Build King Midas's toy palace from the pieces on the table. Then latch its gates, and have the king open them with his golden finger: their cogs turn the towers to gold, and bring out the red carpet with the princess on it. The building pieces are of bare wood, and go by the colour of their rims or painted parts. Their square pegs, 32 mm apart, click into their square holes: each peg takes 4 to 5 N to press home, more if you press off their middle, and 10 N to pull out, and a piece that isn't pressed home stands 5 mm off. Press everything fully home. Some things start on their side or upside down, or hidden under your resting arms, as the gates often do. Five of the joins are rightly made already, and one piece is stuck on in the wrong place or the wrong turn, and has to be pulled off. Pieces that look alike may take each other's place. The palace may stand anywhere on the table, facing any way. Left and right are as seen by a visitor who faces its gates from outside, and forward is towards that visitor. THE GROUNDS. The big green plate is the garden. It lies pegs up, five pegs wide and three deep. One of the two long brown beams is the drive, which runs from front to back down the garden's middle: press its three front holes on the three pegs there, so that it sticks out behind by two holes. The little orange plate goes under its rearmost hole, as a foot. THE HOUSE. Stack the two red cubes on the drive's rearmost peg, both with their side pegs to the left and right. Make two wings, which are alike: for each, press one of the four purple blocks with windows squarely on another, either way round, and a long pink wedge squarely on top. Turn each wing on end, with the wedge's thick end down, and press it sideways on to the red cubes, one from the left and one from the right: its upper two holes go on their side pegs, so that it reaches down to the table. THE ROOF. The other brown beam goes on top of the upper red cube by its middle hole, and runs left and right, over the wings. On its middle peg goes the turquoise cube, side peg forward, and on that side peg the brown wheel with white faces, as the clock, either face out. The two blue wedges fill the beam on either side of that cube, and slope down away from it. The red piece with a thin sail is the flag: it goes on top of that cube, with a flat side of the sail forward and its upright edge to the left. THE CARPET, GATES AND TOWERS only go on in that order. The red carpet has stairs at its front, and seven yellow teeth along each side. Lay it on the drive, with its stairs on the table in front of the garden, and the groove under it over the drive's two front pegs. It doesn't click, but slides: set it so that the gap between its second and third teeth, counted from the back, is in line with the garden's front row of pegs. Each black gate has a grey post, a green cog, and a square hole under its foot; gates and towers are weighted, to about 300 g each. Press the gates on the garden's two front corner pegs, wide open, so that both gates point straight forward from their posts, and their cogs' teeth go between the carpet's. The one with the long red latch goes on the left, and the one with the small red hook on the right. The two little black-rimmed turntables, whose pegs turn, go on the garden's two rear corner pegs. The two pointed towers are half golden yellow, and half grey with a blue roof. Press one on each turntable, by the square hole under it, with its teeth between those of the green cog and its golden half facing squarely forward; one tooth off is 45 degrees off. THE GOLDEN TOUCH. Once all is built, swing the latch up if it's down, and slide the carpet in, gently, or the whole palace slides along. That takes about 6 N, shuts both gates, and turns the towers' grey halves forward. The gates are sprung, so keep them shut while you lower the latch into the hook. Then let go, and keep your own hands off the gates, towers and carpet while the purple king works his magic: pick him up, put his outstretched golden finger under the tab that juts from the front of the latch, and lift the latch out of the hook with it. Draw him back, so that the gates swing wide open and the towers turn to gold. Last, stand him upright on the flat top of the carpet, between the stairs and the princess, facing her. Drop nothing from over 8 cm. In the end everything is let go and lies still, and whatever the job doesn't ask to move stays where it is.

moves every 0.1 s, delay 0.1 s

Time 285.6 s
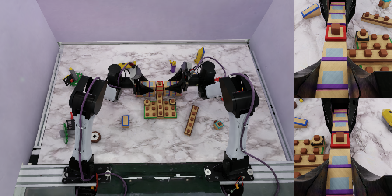C560 R525718395400502498498499600031 L513721395600502502502499400031

R463496480502489501490 L536491479505509498490
R459495477502487501490 L538490477505510498490
R461495478503488501490 L536490478505510498490
R462495479503488501490 L536490478505510498490
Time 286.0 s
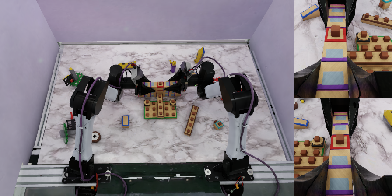C560 R524718395400502497497500600031 L514721394600502502502500400031

R462495479503488501490 L536490478505510498490
R462495479503488501490 L536490478505509498490
R471496485502491500490 L526492484504507498490
R479498490501493500490 L518494489503505499490
R479498490501493500490 L518494489503505499490
R485498494501495500490 L512496493502503499490
R490499497500497500490 L507497496502502499490
R493500499 L503498498501501499490
R495500501500498500490 L501499500501500499490
R498500501 L498499500
R501500502 L495499501
R503500502500499500490 L493499501500499500490
R505500502 L491499501
R505500502 L494500500
R504501502 L494500499
R500500501 L497500500
R497500501 L499500500
R498500501 L499500500
R499500502 L499499500
R499501502
R499501502
R499500502
R499500502
R499501502
R500500502
R500500502
R499501502
R499500502
R499500502
R499500502
R499500502
R499500502
R500500502
R500500502
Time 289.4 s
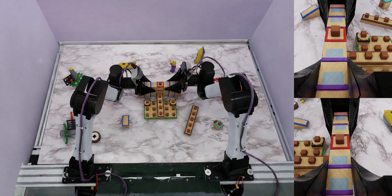C560 R524718395400502497497500600031 L514721394600502502502500400031

R499500502
R499500502
R499501502
R499500502
R499500502
R499501502
R499500502
R499500502
R499500502500501499518 L500500500500500500519
R499500502500501499518 L500500499500500500519
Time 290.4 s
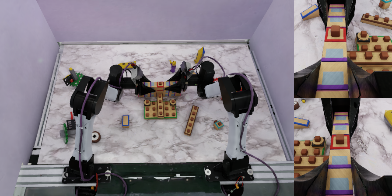C560 R524718395400502496496500600031 L514721394600502502502500400031

R499501502499501499517 L500500500500500500518
R500499504
R499497506502502500500
R499496507503503500500
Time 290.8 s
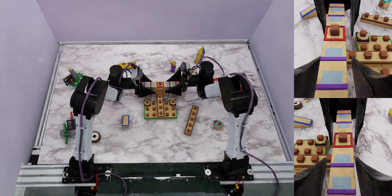C560 R524719394400502494494504600048 L514721394600502502502499400049

R499497507503503500500
R505493509503503500500 L495495501
R510489510503503500500 L491491502
R515486511503503499500 L486487503
R517482511504504499500 L484483501
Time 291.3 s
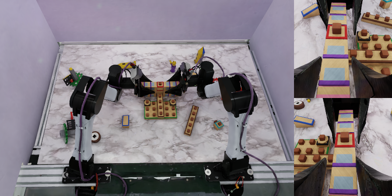C560 R525719393400502492492504600048 L512721395600502503503498400049

R521478511504504499500 L484482498
R521472511506504500500 L486484495501503500500
R521468510507504501500 L486485495501503500500
R521468509507504501500 L486487495501503500500
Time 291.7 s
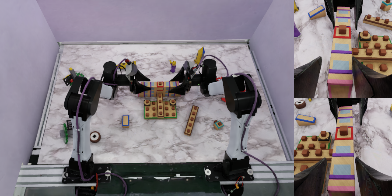C560 R529718394400503492493507599048 L507716396600502505505498400049

R522464508504505500500 L486487494501504500500
R523460507501506499500 L486487494501503500500
R519455506495510496517 L483485494502503500500
R515453505491513494517 L481482493502503500500
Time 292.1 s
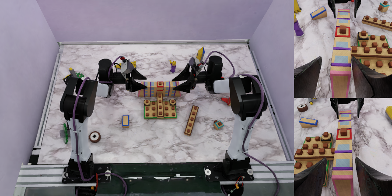C560 R534712394400503494494509599050 L503713396600502505505498400049

R512457501486516491512 L474476490500502500500
R512464499482518489500 L468471487498500500500
R513472497480520488500 L468472481493495501500
R513476495480520487500 L471476477489490502500
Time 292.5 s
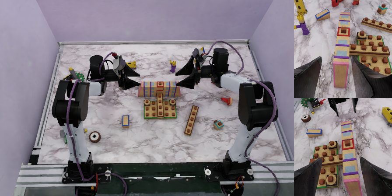C560 R536700393400508502504522597064 L494705396600502509509498400049

R514481492479521486500 L479485475486487504500
R514482491479521486500 L484493479483484505500
R514484490480521485500 L485498484482481506500
R514486490480520485500 L483503486480480507500
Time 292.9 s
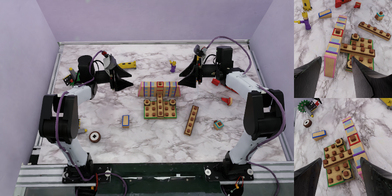C560 R539695390403520514521541589064 L487696389598506521521489403049

R514489490481520484500 L481505486480479508500
R513492488481520484500 L481504486480479509500
R513495486482521484500 L481506484479479510500
R513495486483521484500 L480508483479479511500
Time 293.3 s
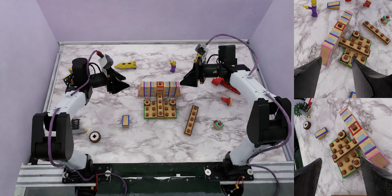C560 R541693386409536522540554574064 L482692384591517538541478412049

R514495487485521483500 L479510483478479511500
R515495488486521483500 L479509483478479512500
R516495488486522483500 L479506483479479513500
R517496487487522482500 L479500483481480513500
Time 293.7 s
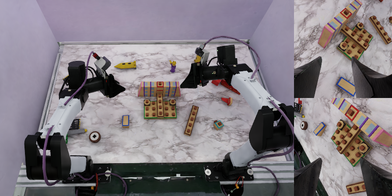C560 R543694381419552527558560555064 L476693378579534551560469426049

R518495487488523482500 L480496482482481514500
R518495486489523481500 L480496480482482514500
R519495486491524480500 L481497479482482515500
R520494487492524480500 L481498478482483516500
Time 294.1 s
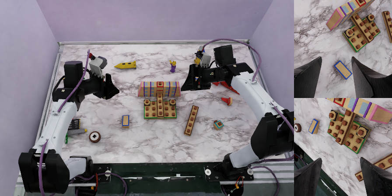C560 R545695376433568530574558534064 L469690373563551558577468445049

R521494487494525479500 L482498481485485514500
R523494488495525479500 L484497483488487513500
R524497488496525478500 L489499489492491509500
R525498488498526478500 L495499494495495505500
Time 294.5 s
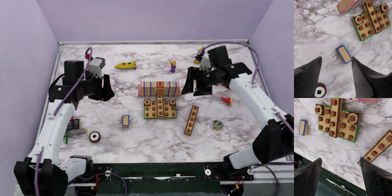C560 R547696371452582532587547514064 L464689367547567558588472461049

R527502488500526477500 L499498500498498502500
R527505488501526477500 L501496504
R528511488503526476500 L503494505
R530519488504526475500 L504493506
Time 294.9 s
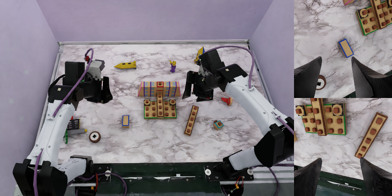C560 R549698366473590534595531495064 L462690364543571556590474465049

R532529487506526474500 L505493506
R534534488509525474500 L504493507
R532534494511522478500 L504493507
R527527502514518482500 L504493507
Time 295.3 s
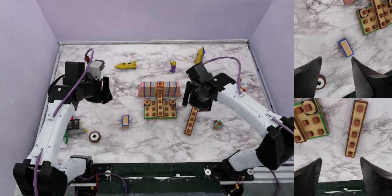C560 R553710359499594533597509477064 L462691364542571556590474465049

R522519510516514487500 L504493507
R517509513515510491500 L505493507
R514506514513508493500 L504493507
R513504514512506494500 L504495506
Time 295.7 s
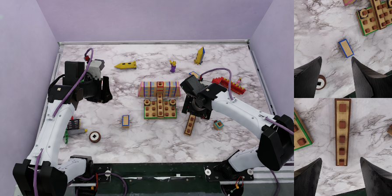C560 R556718357512592537595500468064 L462690365542571557590474465049

R512506512511504495500 L504496506
R512507509509503494500 L504496506
R512503509508503495500 L504496506
R511501509508502495500 L504496506
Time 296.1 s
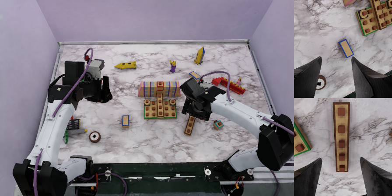C560 R557722358513591539594501466064 L462690365542571557590474465049

R512503509508502494500 L504496506
R513506507507502494500 L504496506
R513505507507502494500 L503497505
R512501508507502494500 L502499504
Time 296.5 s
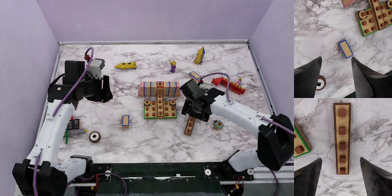C560 R557724358513591540594502466064 L463689365543570557590474465049

R512499508507502494500 L501499503
R512498508507502494500 L501499503
R513498507506502494500 L501499503
R513498507506502493500 L500499503
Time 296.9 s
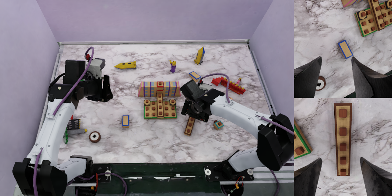C560 R557724358512591540594503466064 L463689365543570557590474465049

R513498506506502493500 L500499503
R513498506506502493500 L500499503
R513498506506502493500 L500499503
R513498506506502493500 L500499503
R513498506506502493500 L500499503
R512497506505502494500 L500499503
R510496506505502495500 L501498502
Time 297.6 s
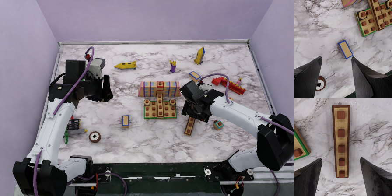C560 R558725359515590542594501465064 L463689366543570557590474465049

R507496505504502497500 L501499501
R506496504503501498500
R505497503503501498500
R504497503503501498500
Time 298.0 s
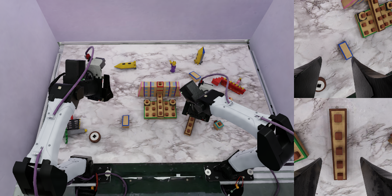C560 R559725359517589543594499465064 L463689366543570557590474464049

R504496503503501498500
R504496503
R504496503
R504496503
R504496503
R504496503
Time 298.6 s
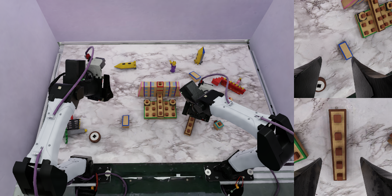C560 R559725359517588543594499465064 L463689366543570557590474464049

R503497502
R502497502
R501498501
hold
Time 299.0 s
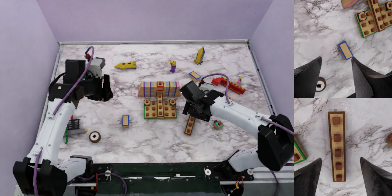C560 R560724360519588544593498464064 L463689366543570557590474464049

hold
R497500501500500501500
R493502502501499502500
R493508502
R494513502
